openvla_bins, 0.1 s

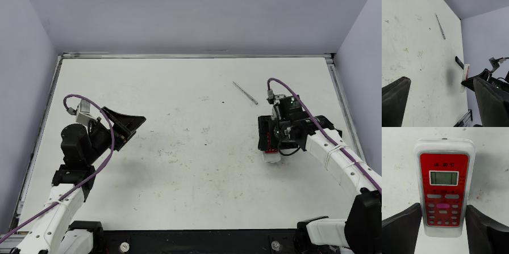R 249 54 948, -14 5 99, 99 -7 14, 54. L -162 -5 872, 50 -62 61, 45 -42 -79, 85. Camera 947, 0 -51 -86

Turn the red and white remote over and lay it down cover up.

123 126 128 136 121 118 84 134 133 132 123 141 127 237
